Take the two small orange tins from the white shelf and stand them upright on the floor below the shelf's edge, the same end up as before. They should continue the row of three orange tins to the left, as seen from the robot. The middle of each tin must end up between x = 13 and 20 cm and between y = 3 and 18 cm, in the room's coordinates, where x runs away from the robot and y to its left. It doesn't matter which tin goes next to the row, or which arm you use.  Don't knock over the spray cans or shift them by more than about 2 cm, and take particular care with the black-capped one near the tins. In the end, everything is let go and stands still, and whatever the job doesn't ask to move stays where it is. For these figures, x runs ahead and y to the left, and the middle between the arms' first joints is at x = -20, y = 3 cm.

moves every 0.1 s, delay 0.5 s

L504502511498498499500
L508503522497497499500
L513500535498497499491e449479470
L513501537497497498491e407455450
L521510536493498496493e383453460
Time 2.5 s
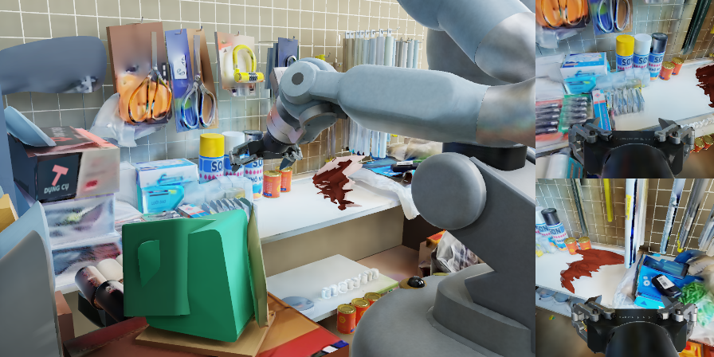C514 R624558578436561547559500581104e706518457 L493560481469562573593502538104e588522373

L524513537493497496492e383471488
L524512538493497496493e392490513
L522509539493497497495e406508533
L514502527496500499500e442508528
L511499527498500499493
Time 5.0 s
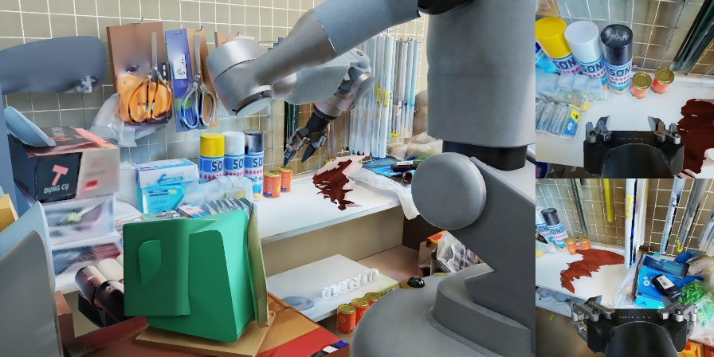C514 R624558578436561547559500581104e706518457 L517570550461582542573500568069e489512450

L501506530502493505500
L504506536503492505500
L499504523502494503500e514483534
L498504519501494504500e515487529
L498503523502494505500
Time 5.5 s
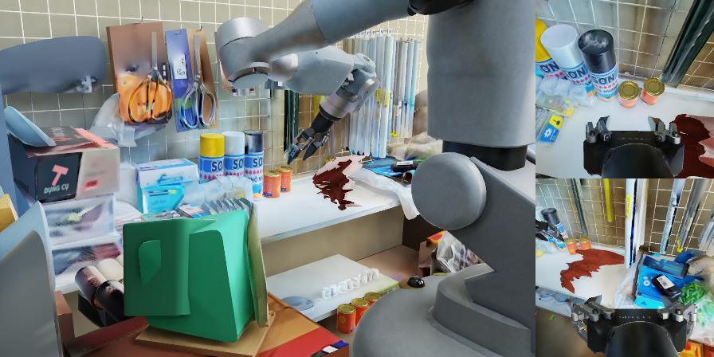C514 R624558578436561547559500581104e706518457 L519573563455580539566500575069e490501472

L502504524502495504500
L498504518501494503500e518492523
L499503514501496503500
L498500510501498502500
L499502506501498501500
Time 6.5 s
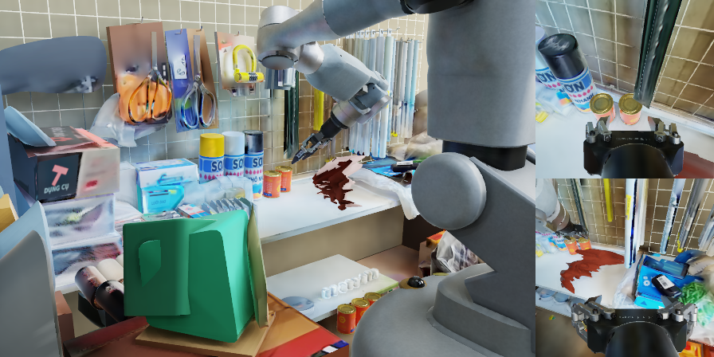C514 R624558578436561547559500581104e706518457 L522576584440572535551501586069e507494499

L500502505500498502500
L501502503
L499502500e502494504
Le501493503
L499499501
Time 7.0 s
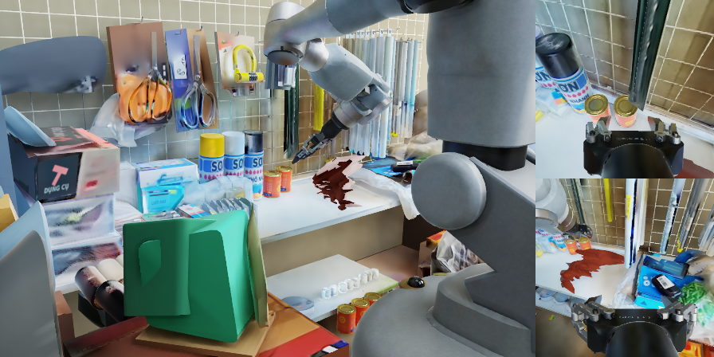C514 R624558578436561547559500581104e706518457 L523577588438571534548501588069e510491504

hold
hold
hold
L494507502500496500494
L488514504500492500494
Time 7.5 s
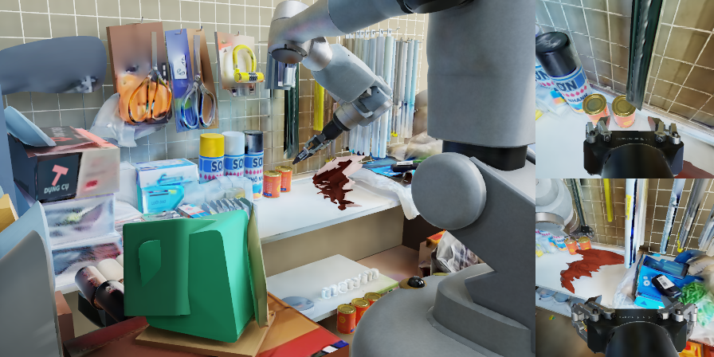C514 R624558578436561547559500581104e706518457 L523578588437570533547501588069e513491506

L484519504500490499495
L483520504500490499500
L483519504500492500500
L485519502499494500500
L490518499499496499500
L494515498500497498500
L497507500500499499483
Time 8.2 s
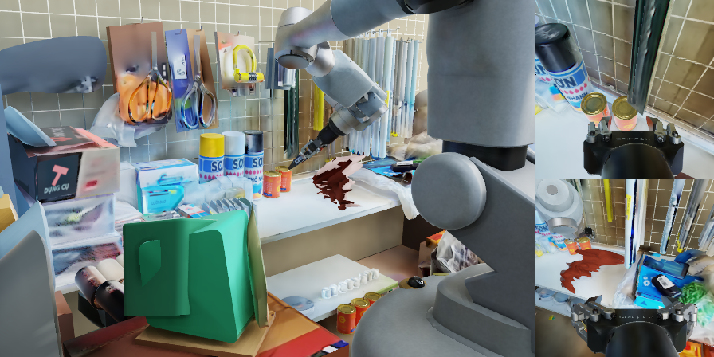C514 R624558578436561547559500581104e706518457 L519583590434570527538501592063e516495507

L498502500500500500483
L500501500500500500487
L500501500500500500491
L500501500500500500491
L500501499500500500491
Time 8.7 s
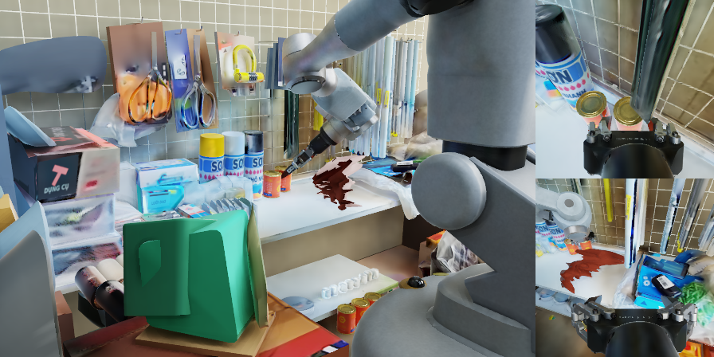C514 R624558578436561547559500581104e706518457 L513589592432570522531501595061e520507504

L502497499
L503493498
L508489497500502500490
L511486496500504500490
L511489497500505500490
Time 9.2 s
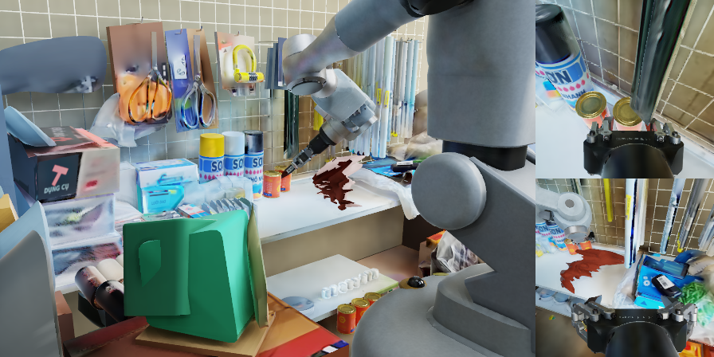C514 R624558578436561547559500581104e706518457 L513590592432570522531500595055e520507504

L507491499501505501490
L505494498501504501490
L504494498500504500490
L504494499500504500490
L504494500501504500490e495488502
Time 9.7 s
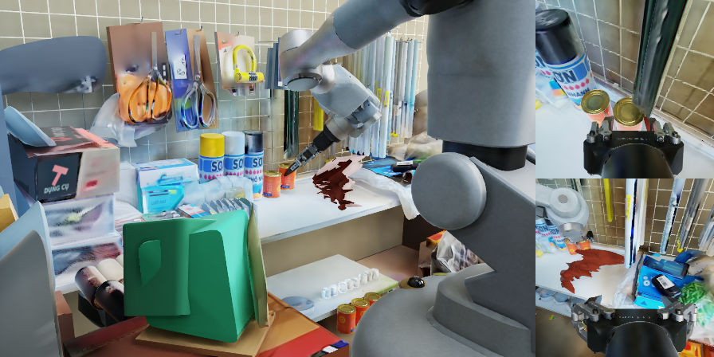C514 R624558578436561547559500581104e706518457 L516587590433571523534501594055e518505503

L505495500501504501490e496487503
L501494501
L500497501
L499498501
L499498501
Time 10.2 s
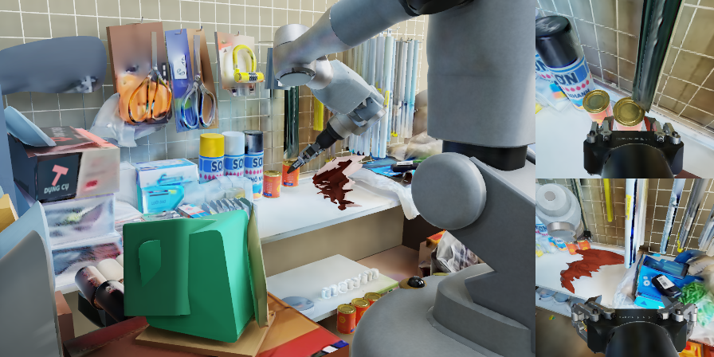C514 R624558578436561547559500581104e706518457 L519585588435571528540501591055e515502502

L499498501
hold
hold
hold
hold
L501497491500503500490
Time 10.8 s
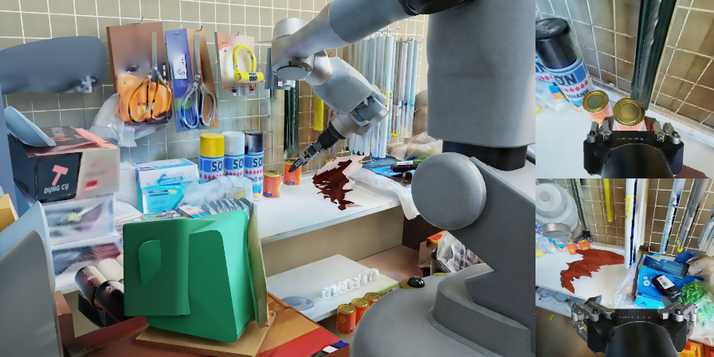C514 R624558578436561547559500581104e706518457 L520584588435570530543501590055e513499503

L502495481500506500490
L503494471499510500490
L506493466499513499490
L506495472500510499490
L508496472499510499490
L509497468499513500490e478485479
L508497463499513500490
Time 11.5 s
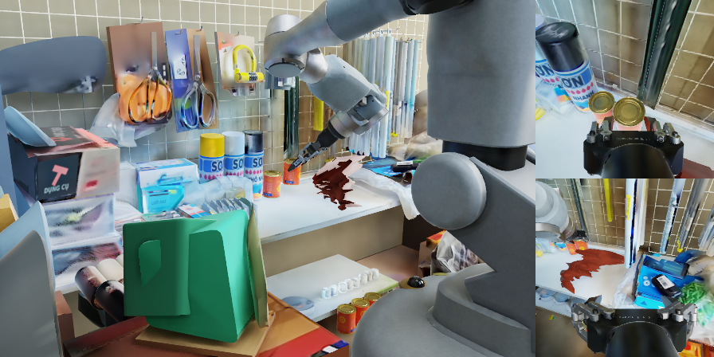C514 R624558578436561547559500581104e706518457 L519582583437570534548501588055e508497499

L511499463499513499490
L512501464498514499490
L511503463498513500490
L512505464498513500490
L514507464497513499490
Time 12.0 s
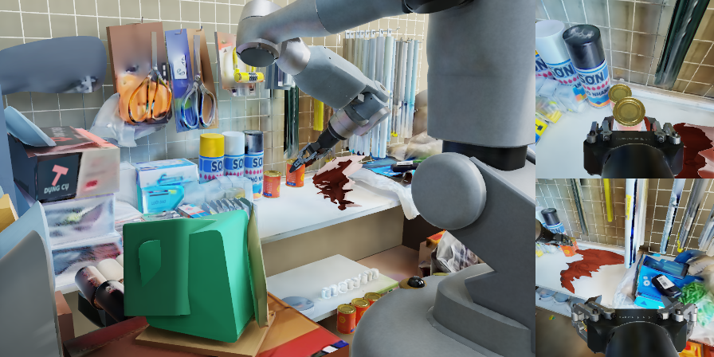C514 R624558578436561547559500581104e706518457 L521580568445570545565501576055e495492487

L513507464497513499490
L512506464497513500490
L512507463497512500490
L512507464498512500490
L511510464497513500490
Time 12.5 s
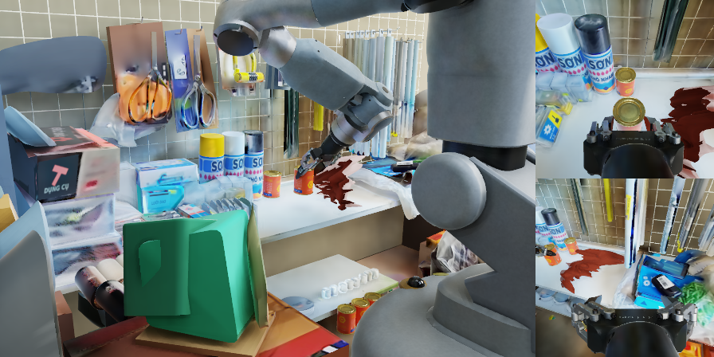C514 R624558578436561547559500581104e706518457 L525581551457571556581502559055e486487474

L511513463497513501490e492499469
L509512467497512501490e494502470
L509523470497511500490
L507529478498511500490
L504536478497510500490
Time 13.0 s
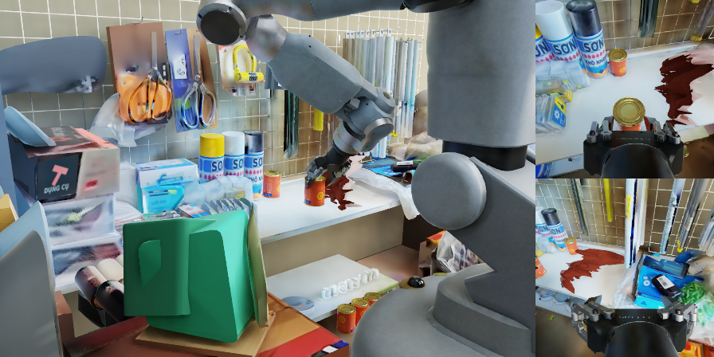C514 R624558578436561547559500581104e706518457 L531583534471573562592504538055e481483462

L500537487498509501490
L498539493499507501490e503519494
L498539497500507501490e504522495
L497528496499503500490
L497528500499503501490
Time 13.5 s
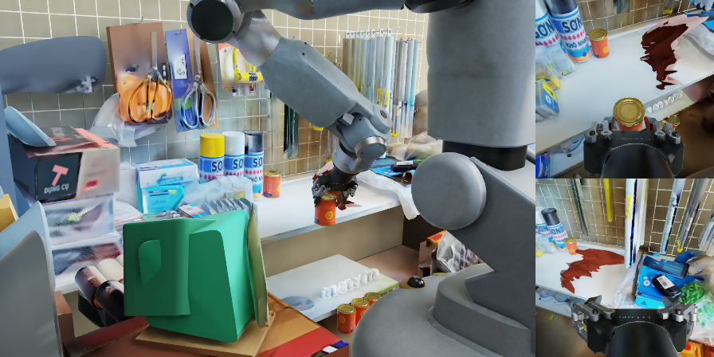C514 R624558578436561547559500581104e706518457 L536593521485575565599505516055e479484452

L501533503500504500490
L500538503500505500490
L499527501500503501490e505518499
L499526504500502501490e507520498
L502533506
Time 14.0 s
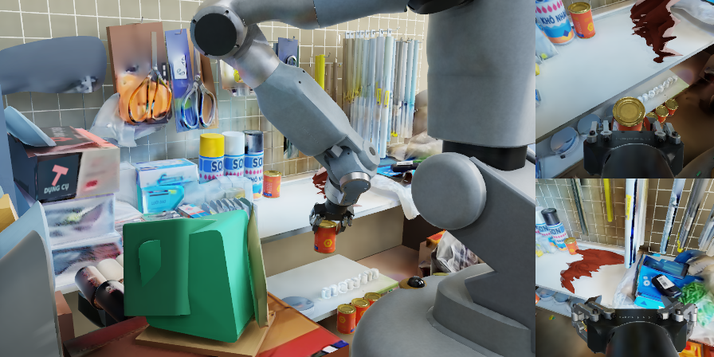C514 R624558578436561547559500581104e706518457 L536609519492575566600506504055e480491450

L501538507499502501490
L501526504
L500525506e509519500
L503531509e513525500
L504537510
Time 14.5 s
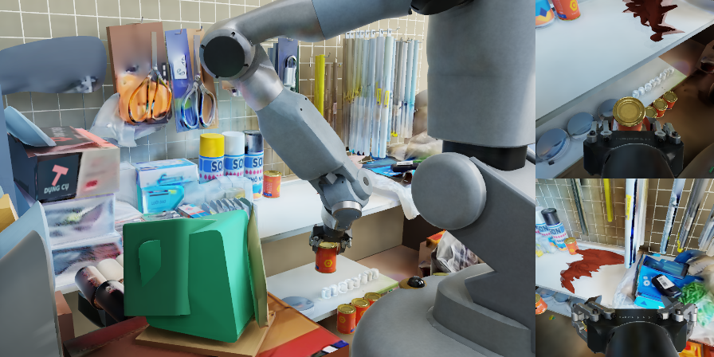C514 R624558578436561547559500581104e706518457 L537624521497575566600506498055e484500453

L501526506
L501525507
L503531509
L505536511
L501525507e514520497
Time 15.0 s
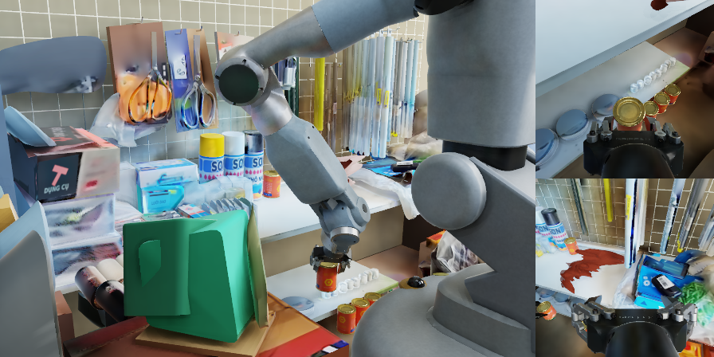C514 R624558578436561547559500581104e706518457 L539639525498575566600506496055e490511457

L500525507e515520495
L501531509
L503536511
L501525507
L500525507
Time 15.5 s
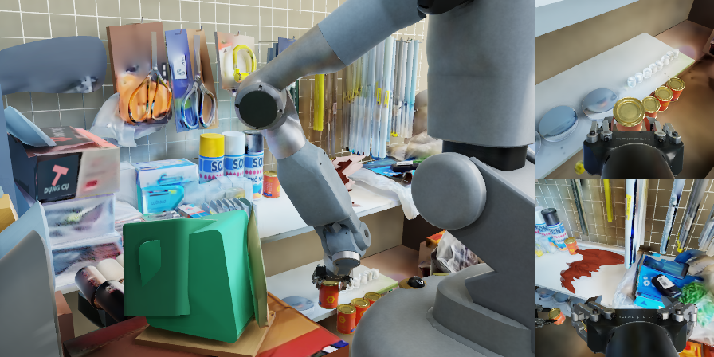C514 R624558578436561547559500581104e706518457 L541653529498575566600506495055e498522461

L501529508
L502528508e526522497
L499519504e517515494
L497516502
L500515503
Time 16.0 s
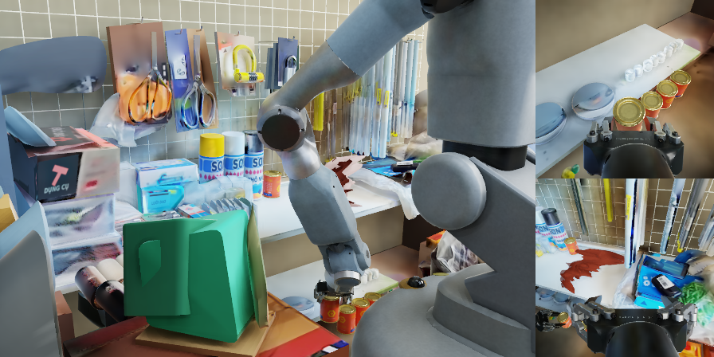C514 R624558578436561547559500581104e706518457 L543667534498575566600507496055e508532461

L501514503
L500512501
L499508501
L499507500
L500507500e508506494
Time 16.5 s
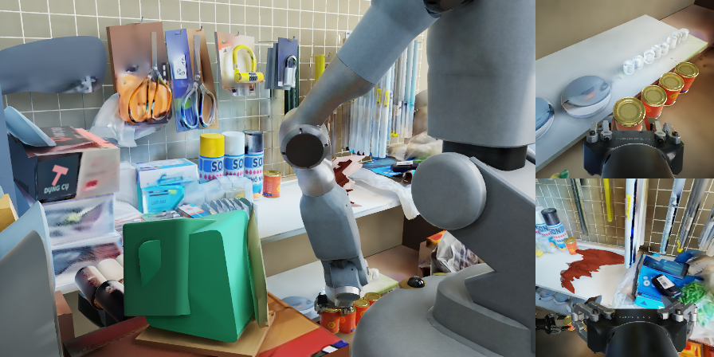C514 R624558578436561547559500581104e706518457 L544677537498575566600507495055e517539461

L501507500e509507493
L500507500
L500507500
L501506500
L500504499
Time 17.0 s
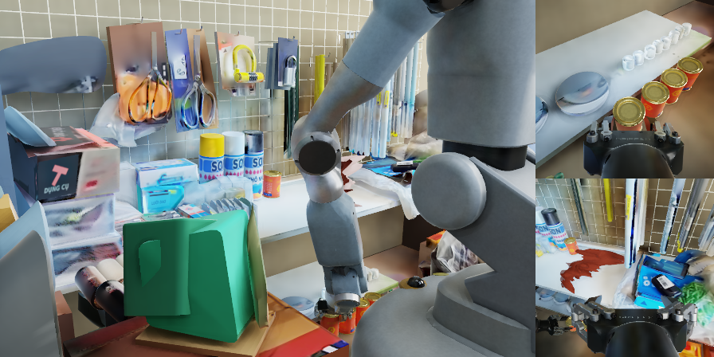C514 R624558578436561547559500581104e706518457 L544681539498575566600507495055e523543462

hold
hold
hold
hold
hold
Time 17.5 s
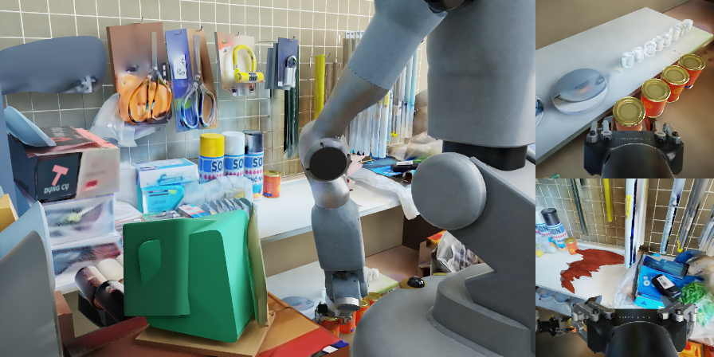C514 R624558578436561547559500581104e706518457 L544684539498575566600507496055e527545461

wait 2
L500502500
L500504500
L500503499500501500520
L499500499500501500520
L499497495500500500516
L499494493500500500505
L500484487
L501476482
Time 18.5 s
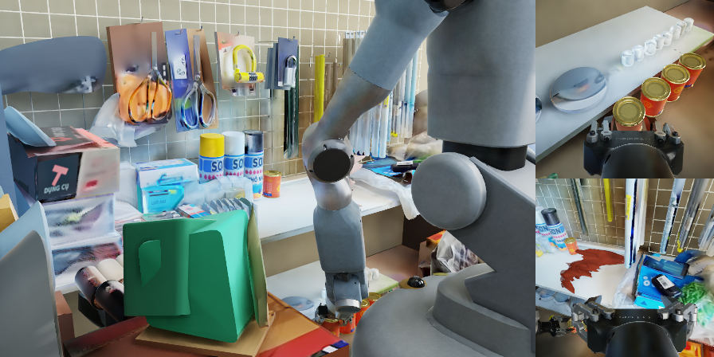C514 R624558578436561547559500581104e706518457 L544685539498575566600507496057e528545460

L504467478e460481475
L507459478e460478471
L506457484
L507458490
L506475496
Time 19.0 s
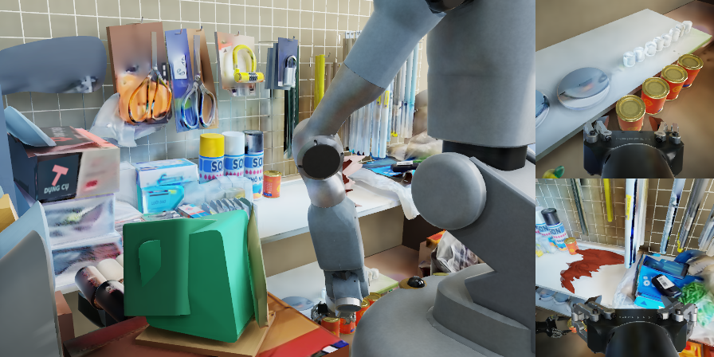C514 R624558578436561547559500581104e706518457 L543681535497575566600507497074e522543458

L504492498
hold
hold
hold
L496488497499501500500
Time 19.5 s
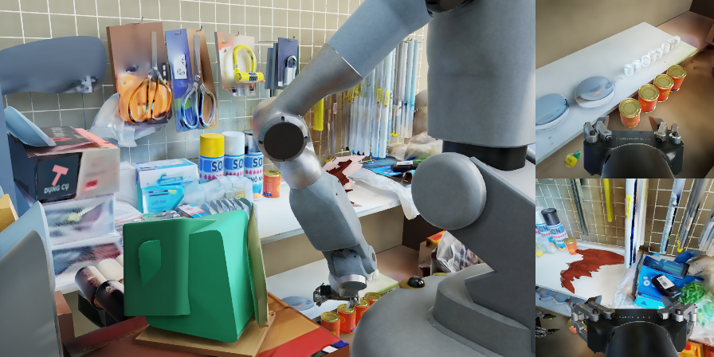C514 R624558578436561547559500581104e706518457 L544663526497575566600507496074e505533448

L493475494498501499500
L488458493497500499500
L488448492497500498500
L489442492497501497500e471460466
L488441490497501497500e476460461
L489439494497499497500
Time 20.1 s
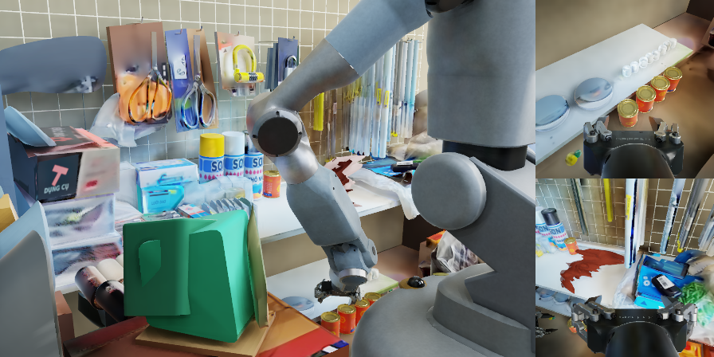C514 R624558578436561547559500581104e706518457 L543659525499576565600506495074e501529446

L491438498497498498500
L494436503497497498505
L496437504496496499505e495473471
L497436509497494499500e498481475
L499437511497492499500
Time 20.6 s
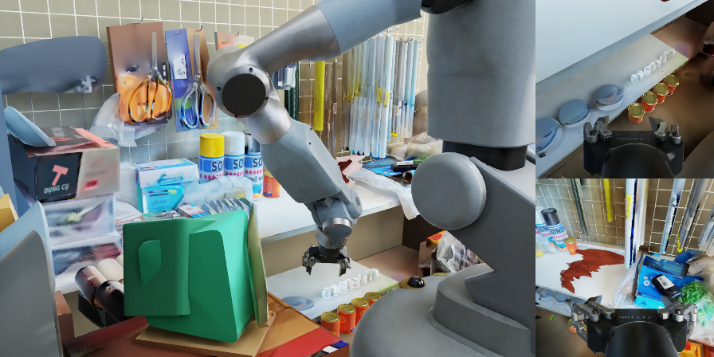C514 R624558578436561547559500581104e706518457 L535634518501581559600503494074e487510433

L496443521498489499500
L493447530500485499500
L491462534502484500500e500513520
L492473535503485501500e503520525
L495488522501489500500
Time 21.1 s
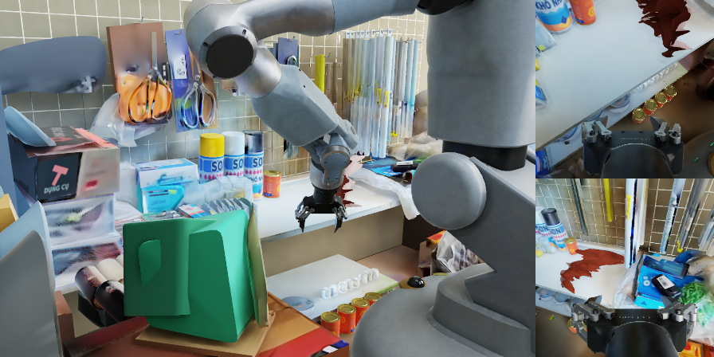C514 R624558578436561547559500581104e706518457 L531604518497586551600502503078e483496421

L493489523501488500500
L488487526501484500500
L493488523502489500500
L491490524502488501500
L488491528502484502500
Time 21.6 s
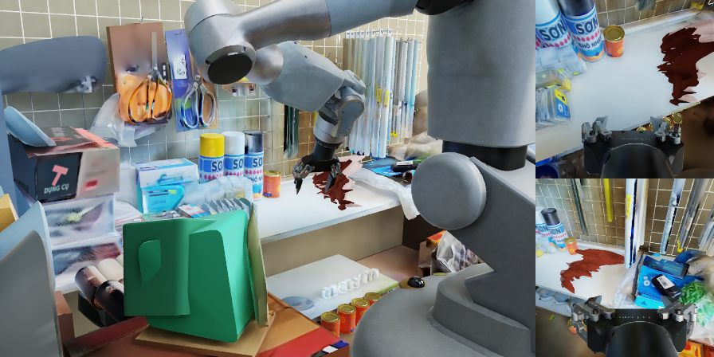C514 R624558578436561547559500581104e706518457 L527585531484586548596501529078e482498429

L493492523502490501500
L492495523502489501500
L488495529502483502500
L489495536503481503500
L487498535504481504500
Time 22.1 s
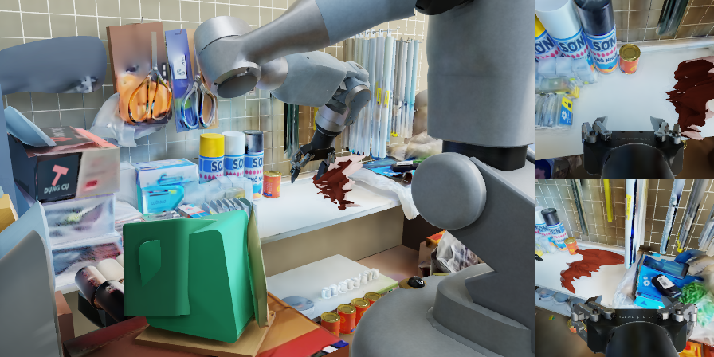C514 R624558578436561547559500581104e706518457 L523580542472585544586501552078e484505443

L487501534504482504500
L484500531502484506500e509450565
L486499522501489505500e510465545
L487497520502492505500
L490501516501491504500
